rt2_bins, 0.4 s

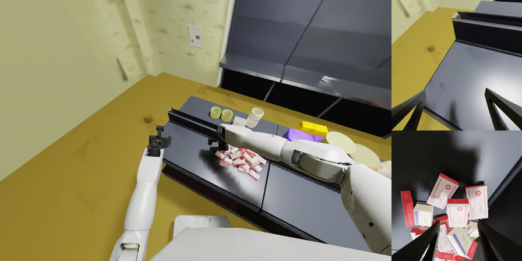R 590 -136 80, 2 -18 -98, 100 -9 4, 56. L 605 294 178, 79 7 -61, -1 -99 -14, 89. Base. Camera 158 60 896, 58 1 -82, 2 -100 0

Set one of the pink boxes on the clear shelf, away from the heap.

0 129 127 120 128 127 128 98 128 128 128 128 128 128 3 128 128 128
